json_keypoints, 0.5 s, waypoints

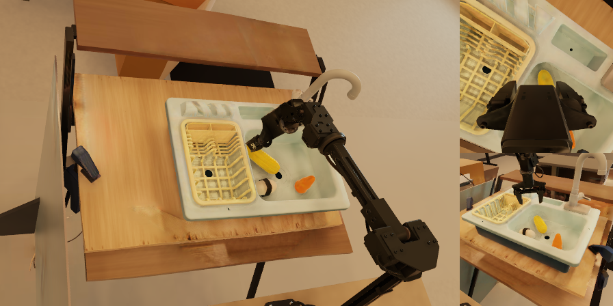R 374 44 95, 20 4 -98, 54 -84 7, 55. Camera -12 501 780, 41 -44 -80, -18 -90 40
{"arm": {"points": [350.9, 38.9, 212.2, 354.0, 75.3, 91.9, 394.6, 12.5, 97.4]}}

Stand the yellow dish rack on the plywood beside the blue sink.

{"arm": {"points": [319.8, 96.1, 194.4, 361.5, 142.3, 85.0, 385.7, 70.5, 90.2]}}
